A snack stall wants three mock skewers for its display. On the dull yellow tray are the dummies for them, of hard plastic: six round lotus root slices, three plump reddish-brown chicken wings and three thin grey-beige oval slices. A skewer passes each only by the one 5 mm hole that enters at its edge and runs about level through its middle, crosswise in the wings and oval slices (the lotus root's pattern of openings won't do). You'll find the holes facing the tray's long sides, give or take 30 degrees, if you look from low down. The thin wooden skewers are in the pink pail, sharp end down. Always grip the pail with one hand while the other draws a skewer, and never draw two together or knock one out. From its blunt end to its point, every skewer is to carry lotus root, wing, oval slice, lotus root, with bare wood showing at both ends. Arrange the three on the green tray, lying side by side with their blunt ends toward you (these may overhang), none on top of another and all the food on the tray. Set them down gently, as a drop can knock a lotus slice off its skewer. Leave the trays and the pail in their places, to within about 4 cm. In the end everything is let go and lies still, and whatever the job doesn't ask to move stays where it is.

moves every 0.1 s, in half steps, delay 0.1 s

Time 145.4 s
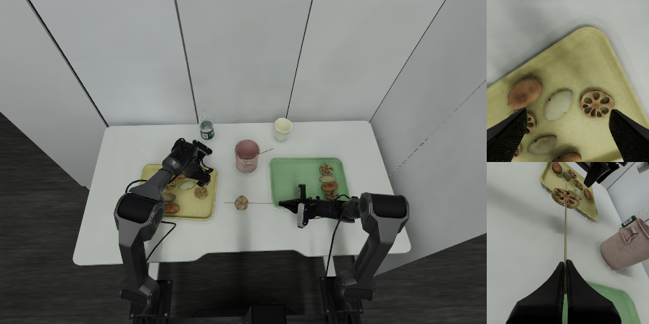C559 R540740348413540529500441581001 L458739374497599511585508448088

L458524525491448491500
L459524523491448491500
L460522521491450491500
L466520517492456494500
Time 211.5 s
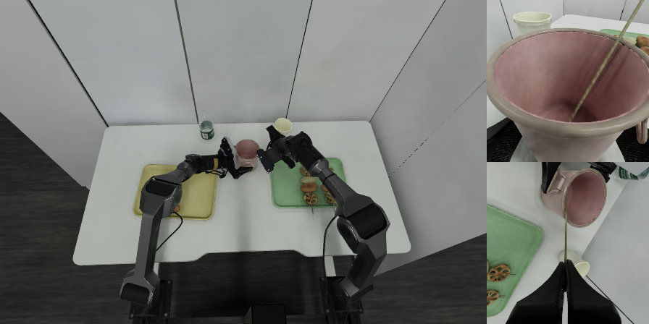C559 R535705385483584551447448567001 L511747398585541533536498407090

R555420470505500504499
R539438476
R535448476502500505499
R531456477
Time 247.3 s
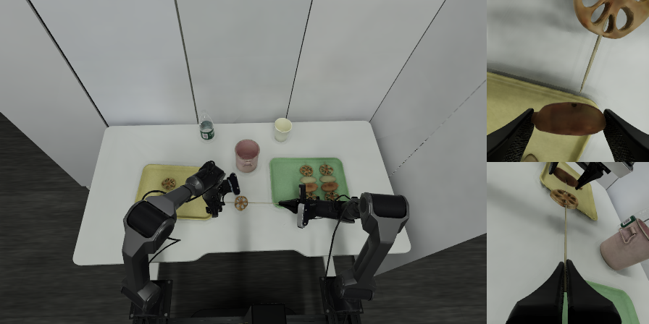C559 R540740348413540529500440580001 L478744349492600501520502402073

hold
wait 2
L505500498
L511498496498500499500
L513498495
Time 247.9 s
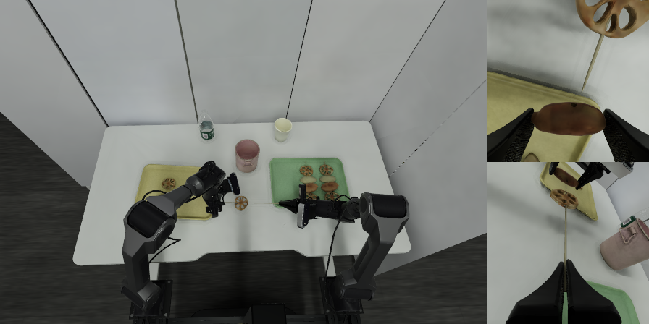C559 R540740348413540529500440580001 L478744350491600501520503402073

L513498495496500500500
L511500496
L511500496
L511500496496500498500
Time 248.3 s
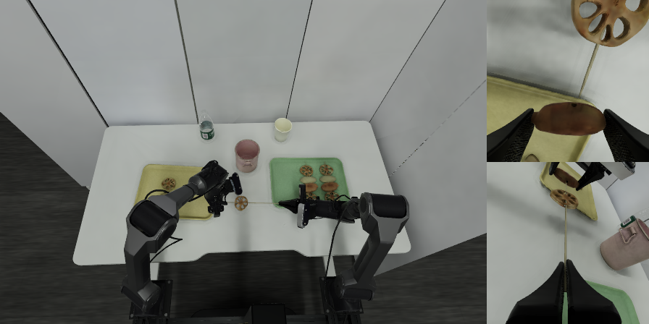C559 R540740348413540529500440580001 L480744349490600500519502402073

L512500497
L513500495495498498500
L513500495
L513500495
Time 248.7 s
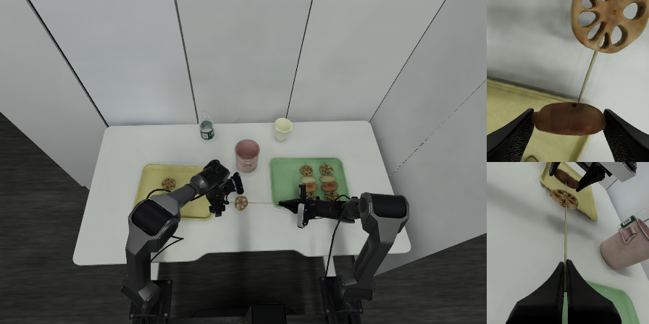C559 R540740348413540529500440580001 L481744350490599498520500402073

L515500496496500498500
L518500495495500498500
L522498495495500498500
L528498495
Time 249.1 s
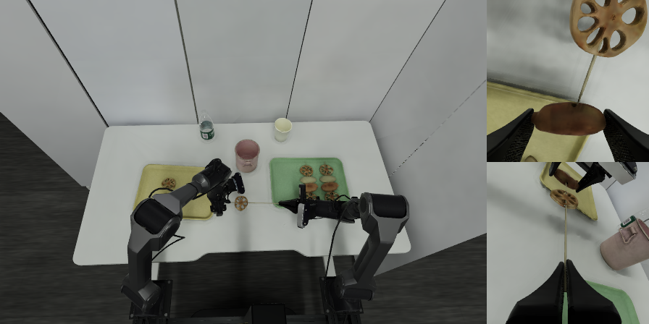C559 R540740348413540529500440580001 L481744349488599496520498402073

L535498496501500494500
L548496496514500493500
L560496494527500493500
L572492491536500492500
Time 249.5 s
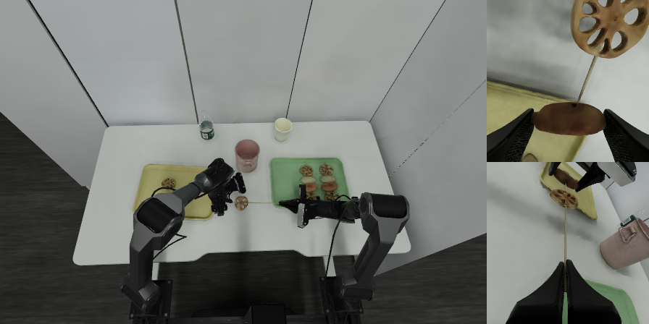C559 R540741348413540530500440580001 L483744349486599499521502402073

L579486490539498491500
L556484497538496498500
L543486498535494501500
L534490498529496500500
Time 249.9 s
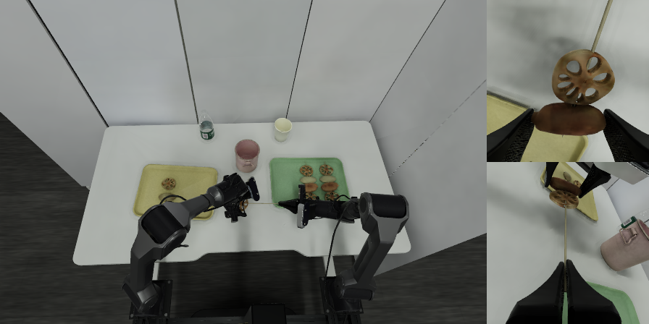C559 R540740347413540529499440580001 L495743348487597520522522405073

L530490496524496500500
L526492496521498498500
L523494497516498499500
L521496498514500498500
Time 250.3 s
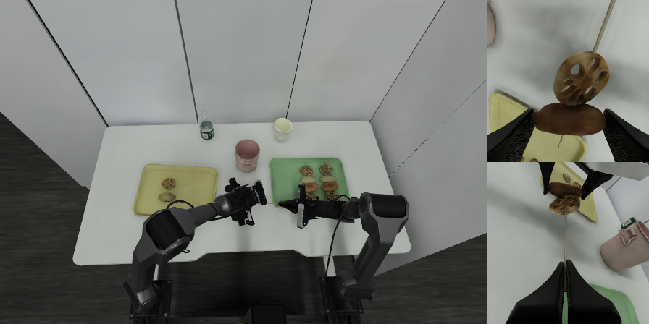C559 R539740347413539529500440580001 L499741348485594531523534409073

L521496498513500500500
R502502501 L521498497515500500500
R502502501 L519498498512500499500
R502502501 L512500497507500499500
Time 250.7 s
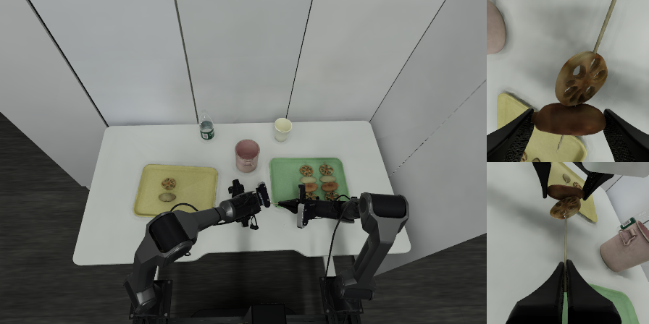C559 R539740347412539529500440580001 L502741348484591538523541412073

R502502501 L507500499
L505500498
L505500498
L505500498
